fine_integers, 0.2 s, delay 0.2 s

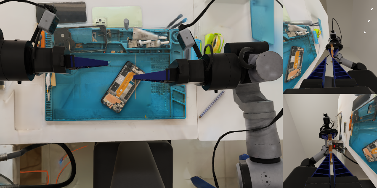R 333 -8 203, 0 100 0, -2 0 -100, 9. L 365 71 202, 7 -99 -14, -7 -15 99, 22. Camera 290 12 699, 0 -6 -100, 1 -100 6
33304,-786,20267,-15705,184,148,915,36524,7123,20164,17143,-132,1112,2220

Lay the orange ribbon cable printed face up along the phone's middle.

32855,-899,17754,-18322,944,685,0,38543,14676,20260,20707,-564,4290,2328
